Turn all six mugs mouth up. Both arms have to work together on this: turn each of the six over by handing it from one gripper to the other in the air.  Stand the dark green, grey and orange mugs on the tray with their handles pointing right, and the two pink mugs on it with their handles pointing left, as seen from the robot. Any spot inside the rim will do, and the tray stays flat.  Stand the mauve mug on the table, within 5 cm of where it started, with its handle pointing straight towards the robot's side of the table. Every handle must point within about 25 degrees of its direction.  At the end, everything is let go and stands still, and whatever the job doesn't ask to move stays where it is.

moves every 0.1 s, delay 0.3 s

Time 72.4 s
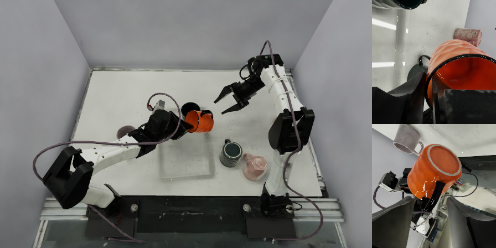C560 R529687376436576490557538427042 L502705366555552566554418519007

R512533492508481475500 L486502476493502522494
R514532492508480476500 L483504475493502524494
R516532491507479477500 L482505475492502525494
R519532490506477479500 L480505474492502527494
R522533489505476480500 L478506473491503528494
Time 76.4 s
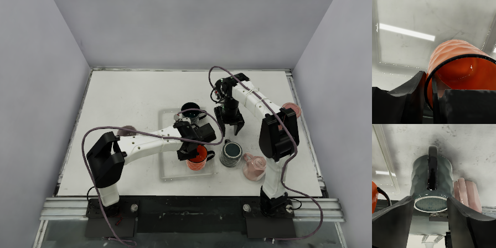C560 R543717363502599489599499517042 L497721340490592537597501523007

R501530501501502502500 L500526501505505501494
R501527498502502502500 L499524500505504501494
R500522497502502502500 L501518502505503500494
R500514497502502502500 L502512503504502500494
R499506499503502502500 L501509503503501500494
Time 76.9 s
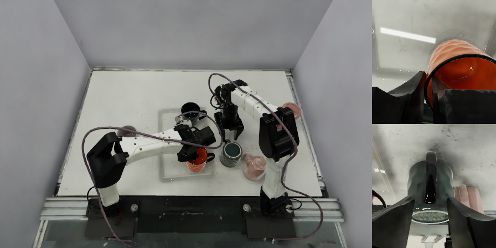C560 R544725360504599487599499517042 L497725340491591539598501520007

R499500500503502502500 L499508502
R499498500502502502500 L498509501
R499498500 L497509500
R500498500 L497509500
R500497500 L497509499
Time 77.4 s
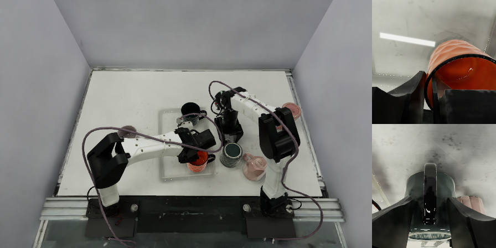C560 R544731359503599488599499517042 L498727341493590542598500518007

R500497500 L498506500
R500497500 L499504500
R500497500 L499504500
R500498499501502500460 L498503499500500500524
R499499499500502500460 L498503499500500500524
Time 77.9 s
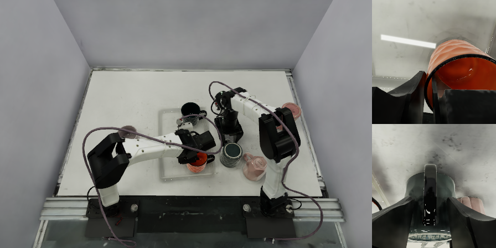C560 R544731359503599488599499517042 L497728341492590544599500517007

R500500498500501500472 L498503499499500501521
R500500499499501500486 L498500498
R500500499499500500486 L498499498
R500500499499500500486 L498499498
L498499499
